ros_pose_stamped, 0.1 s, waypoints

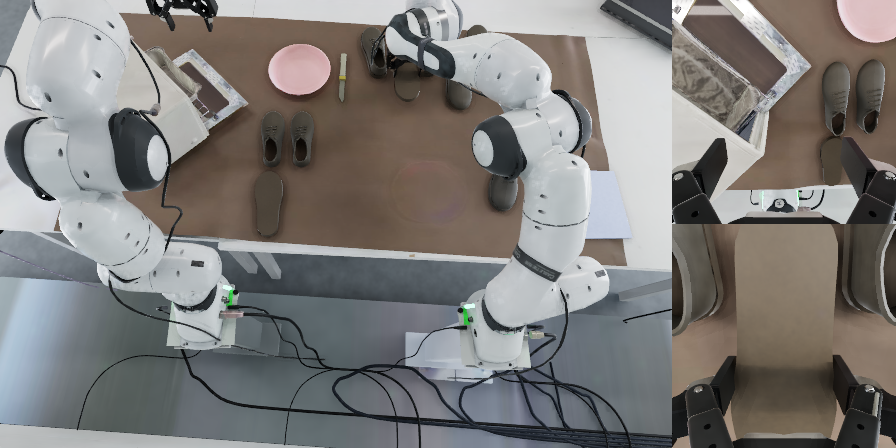R 688 -144 56, 0 0 -100, 6 -100 0, 71. L 555 409 332, -8 -3 -100, 0 -100 3, 88. Camera -180 20 1085, 33 2 -94, 6 -100 0
right_pose: {position: {x: 0.6885, y: -0.1441, z: 0.0561}, orientation: {x: 1.000, y: 0.029, z: 0.001, w: 0.002}}
right_gripper: {position: 0.0709}
left_pose: {position: {x: 0.5553, y: 0.4094, z: 0.3317}, orientation: {x: 0.999, y: -0.003, z: -0.038, w: 0.017}}
left_gripper: {position: 0.0883}

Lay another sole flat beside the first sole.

right_pose: {position: {x: 0.6897, y: -0.1417, z: 0.0597}, orientation: {x: 0.999, y: 0.033, z: -0.001, w: -0.002}}
right_gripper: {position: 0.0317}
left_gripper: {position: 0.0884}
